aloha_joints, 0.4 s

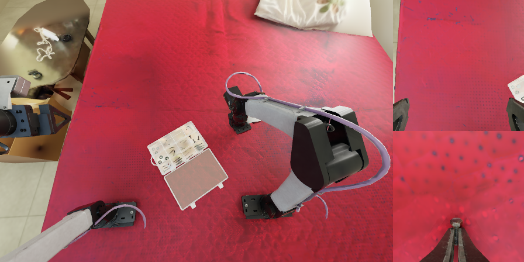R joints 17 115 71 -48 14 91, 339 -250 14, 4 -24 -97, -96 -27 2, 4. L joints 13 75 91 -79 6 11, 277 360 302, 46 1 -89, 2 -100 0, 90. Camera 108 -32 633, 34 -2 -94, -5 -100 0
[0.234, 1.307, 1.587, -1.379, 0.096, 0.187, 1.00, 0.293, 1.999, 1.233, -0.832, 0.241, 1.589, 0.04]

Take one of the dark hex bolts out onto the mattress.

[0.234, 1.307, 1.587, -1.379, 0.096, 0.187, 1.00, 0.303, 2.014, 1.270, -0.838, 0.254, 1.595, 0.18]
